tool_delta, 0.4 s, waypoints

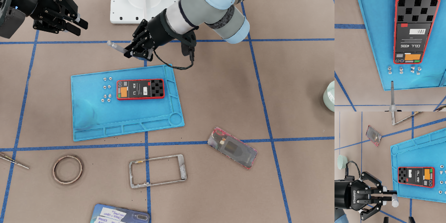R -194 541 471, 70 71 4, -71 70 -4, 31. L -79 647 479, -71 71 -4, 5 0 -100, 14. Camera 805, 5 91 41, 100 -5 0

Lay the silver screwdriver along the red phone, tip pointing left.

R499499502500500500499 L501501503500501500486
